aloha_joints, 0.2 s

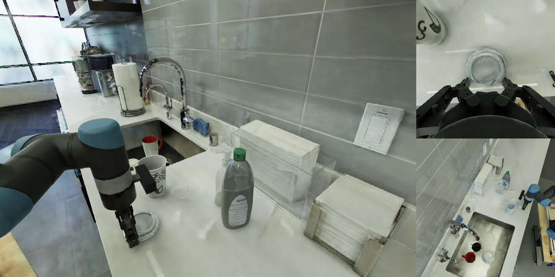R joints -227 -99 137 -128 -90 -25, 331 -162 12, 0 0 -100, -38 -93 0, 80. Camera 163 -550 461, 72 53 -45, 59 -81 -2
[-3.968, -1.731, 2.387, -2.227, -1.570, -0.440, 0.94]

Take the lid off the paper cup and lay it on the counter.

[-3.968, -1.727, 2.389, -2.229, -1.571, -0.438, 0.92]
